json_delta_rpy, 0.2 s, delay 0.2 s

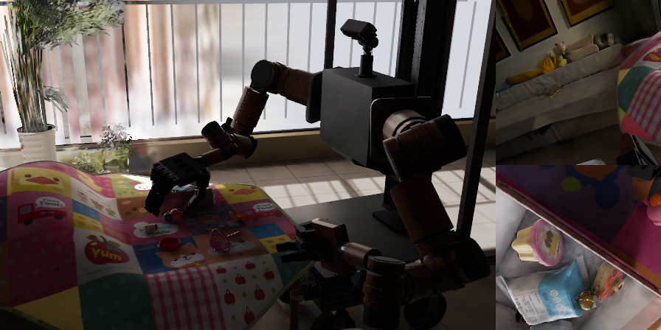R 585 -109 49, 10 -2 -99, -98 16 -10, 99, tips -94 -63 158, -139 -166 150, -115 -187 147, -37 -90 43, -19 -109 34. L 429 512 100, 91 2 -40, 16 -94 31, 151, tips -95 46 167, -184 208 114, -159 232 111, -37 91 42, -19 109 34. Camera 942 1615 843, -32 -88 -34, -94 34 0

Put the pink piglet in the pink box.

{"right": {"position": {"x": 0.3, "y": 0.2, "z": -6.8}}}
